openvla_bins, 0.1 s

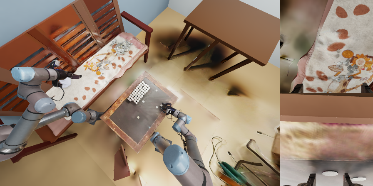R 263 149 964, -63 -35 69, -63 75 -19, 45. L -552 -163 700, 16 -23 96, -94 -32 8, 88. Camera 989, 0 -25 -97

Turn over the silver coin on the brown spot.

128 128 128 128 128 128 131 128 128 128 128 128 128 255
